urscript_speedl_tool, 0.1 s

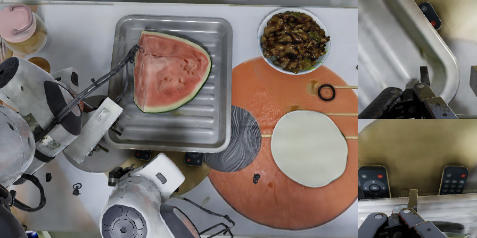R -66 996 173, 3 91 40, -100 0 9, 65. L -159 1038 253, 40 91 -12, -60 16 -79, 44. Camera 1100, 0 96 28, 100 0 0

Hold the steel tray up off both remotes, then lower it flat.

speedl(in_tool([0.012, 0.033, 0.047, 0.00, -0.06, 0.06]), a=5) # right
rq_move(66) # right
speedl(in_tool([-0.002, 0.000, 0.010, -0.02, 0.00, 0.00]), a=5) # left
rq_move(143) # left
